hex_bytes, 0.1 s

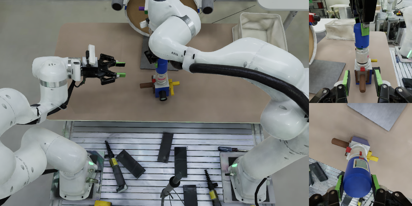R 18 909 609, 1 100 -1, 89 0 46, 51. L -146 937 589, 96 23 12, 12 0 -99, 47. Camera 1165, -1 91 42, 100 1 0

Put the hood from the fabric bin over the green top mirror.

8017FD80F800800800DD1800800800800800800774
